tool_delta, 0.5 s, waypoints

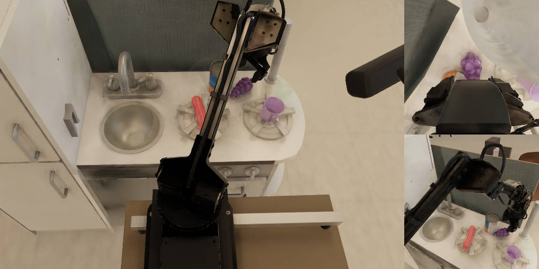R 139 640 605, -14 99 -5, 60 4 -80, 50. Camera 718, 2 84 54, 100 -3 0

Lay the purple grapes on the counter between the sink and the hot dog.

R508500559500503502500
